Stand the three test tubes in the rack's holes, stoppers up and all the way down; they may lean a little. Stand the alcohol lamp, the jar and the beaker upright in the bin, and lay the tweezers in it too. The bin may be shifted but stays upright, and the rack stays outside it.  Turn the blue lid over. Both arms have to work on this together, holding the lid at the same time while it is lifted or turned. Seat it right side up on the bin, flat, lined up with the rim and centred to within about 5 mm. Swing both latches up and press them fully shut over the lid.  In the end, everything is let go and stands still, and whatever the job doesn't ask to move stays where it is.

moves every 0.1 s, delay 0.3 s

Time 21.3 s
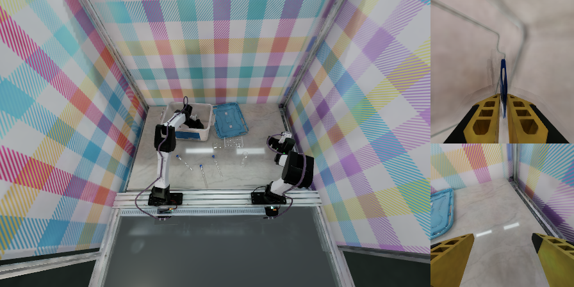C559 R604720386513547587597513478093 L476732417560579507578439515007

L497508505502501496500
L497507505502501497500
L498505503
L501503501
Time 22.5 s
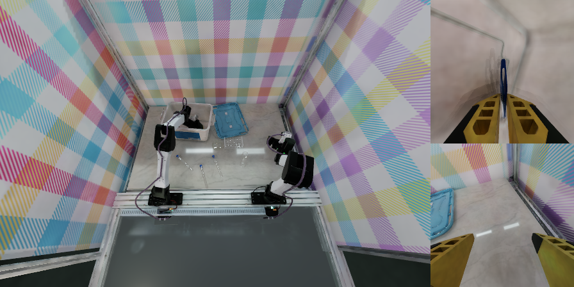C559 R604720386513547587597513478093 L475735419563577509576436513011

hold
hold
L500500494497501501500
L498501489495501501500
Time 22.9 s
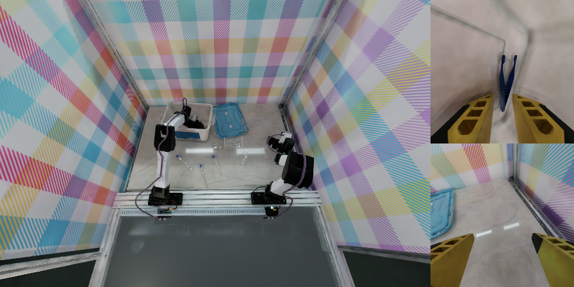C559 R604720386513547587597513478093 L475735418563577508576436513026

L495488490495501501500
L493475493497501501500
L489465498501501503500
L485459505506502505500
L483451507513505511500
L482443508520509518500
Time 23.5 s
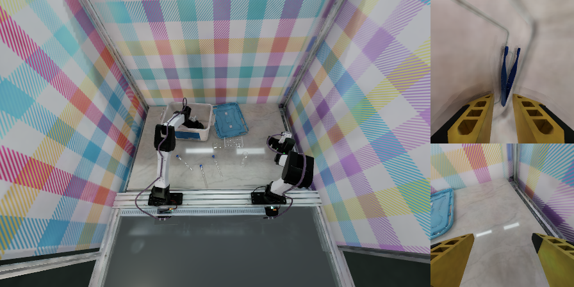C559 R604720386513547587597513478093 L475734416563578504577438515026

L487423506528513523500
L493402505535516525500
L500390500538516525500
L505388495537515525500
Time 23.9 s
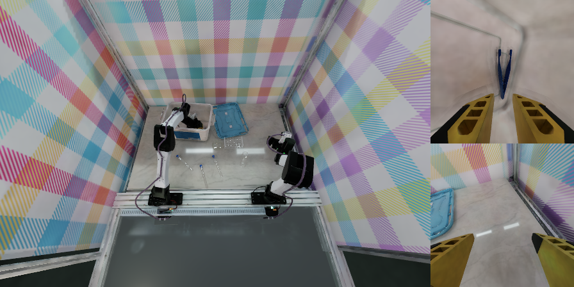C559 R604720386513547587597513478093 L471727418554584507584445504026

L505405489531511523500
L503421487526507522500
L505440481520502521540
L509448478517499520540
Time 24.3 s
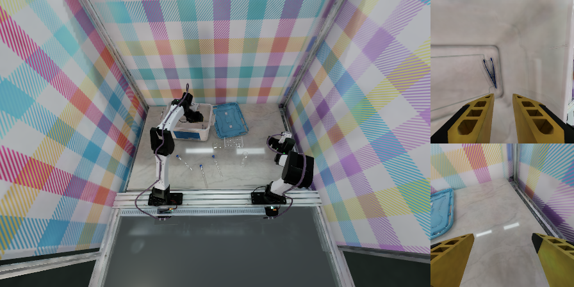C559 R604720386513547587597513478093 L476700417541587527590466473026

L517452473516496518523
L523453469515494515500
L533460461514492512500
L539469454512490510500
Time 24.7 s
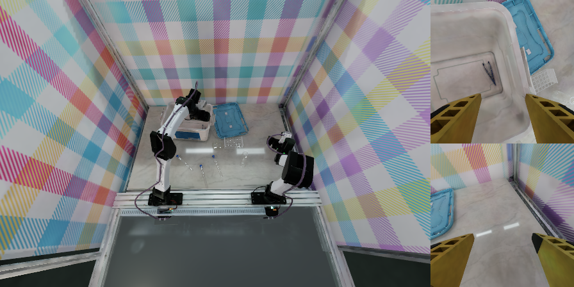C559 R604720386513547587597513478093 L482693411529590533592484464066

L542481449510489509500
L541491446509488509500
L538497446510486507500
L537499448511485505500
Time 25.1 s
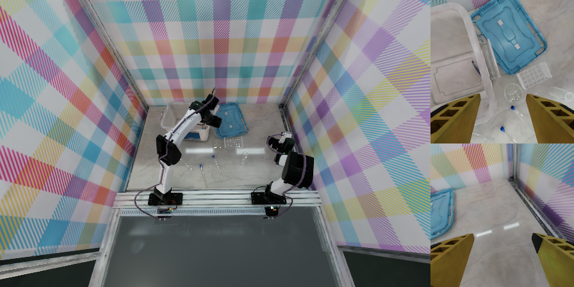C559 R604720386513547587597513478093 L503690394518590539592499460068

L540504448512484501500
L545506450513484497500
L550516453512486493500
L556523458511487490500
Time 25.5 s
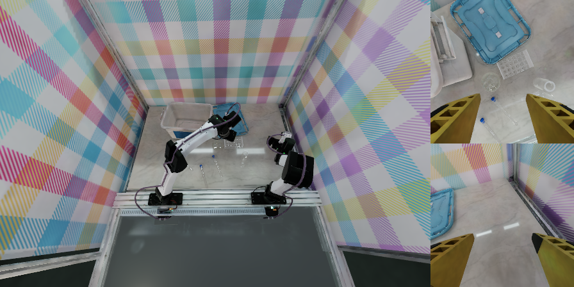C559 R604720386513547587597513478093 L521692373513589543593505463068

L551529470510489490500
L546529480510491490500
L527524497509491493500
L512520509508491496500
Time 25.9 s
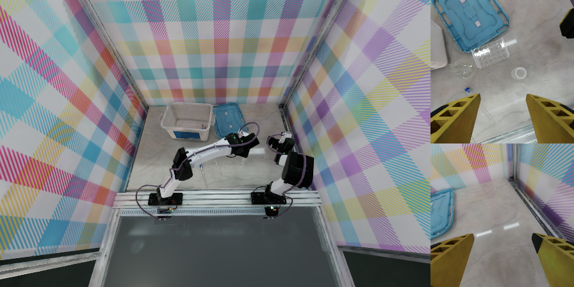C559 R604720386513547587597513478093 L537700355514587546594503465068

L502509515508492498500
L500500515508493498500
L498495514508494498500
L497493513508494498500
